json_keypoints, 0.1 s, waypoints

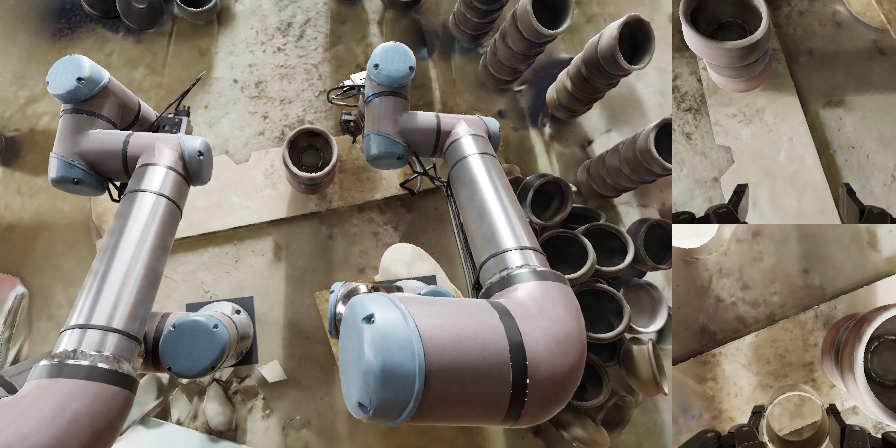R 417 -163 249, -1 0 -100, 30 95 0, 53. L 378 236 289, -12 -25 -96, -97 22 7, 74. Camera 77 4 1119, 16 -8 -98, -12 -99 6
{"right": {"points": [418.0, -162.7, 368.8, 406.0, -197.2, 248.9, 427.7, -127.9, 248.8]}, "left": {"points": [393.0, 266.2, 404.8, 332.8, 246.7, 292.6, 424.1, 226.2, 286.3]}}

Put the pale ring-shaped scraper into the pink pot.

{"right": {"points": [415.6, -67.6, 382.2, 410.4, -82.7, 262.2, 419.8, -52.4, 262.2]}, "left": {"points": [376.0, 366.1, 406.4, 311.7, 340.5, 294.6, 416.7, 317.4, 291.3]}}
